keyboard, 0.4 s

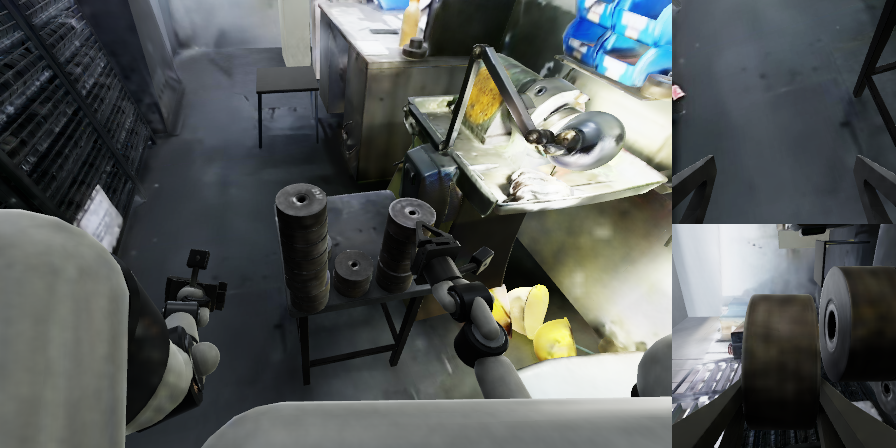R 188 474 475, -21 2 98, -1 100 -2, 41. L -316 724 505, -12 66 74, 98 18 0, 89. Base. Camera 723, 3 69 72, 100 -4 0

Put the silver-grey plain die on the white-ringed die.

R> a1 f4 w2 x14
